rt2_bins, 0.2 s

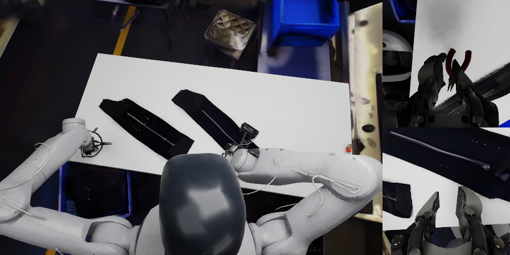R 344 -175 119, 49 3 -87, -46 -84 -29, 27. L 378 461 74, 8 15 -99, 98 14 10, 8. Camera 74 6 1144, 34 0 -94, -2 -100 -1

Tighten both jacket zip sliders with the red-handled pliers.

0 137 149 133 136 117 136 196 130 121 134 139 122 105 255
